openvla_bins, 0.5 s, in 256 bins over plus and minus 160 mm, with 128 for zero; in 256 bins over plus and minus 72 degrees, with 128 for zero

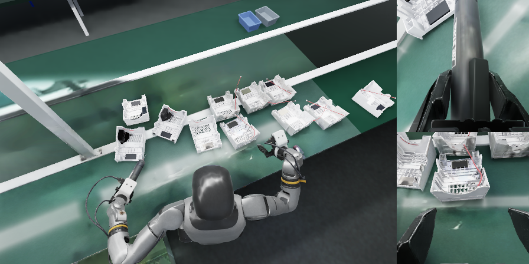R 312 49 985, -35 -31 88, 91 -34 23, 82. L -322 251 991, -4 -27 96, 85 50 17, 38. Camera 1053, -1 -48 -87

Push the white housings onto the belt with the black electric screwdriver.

128 128 128 128 128 128 255 95 87 146 131 118 136 0
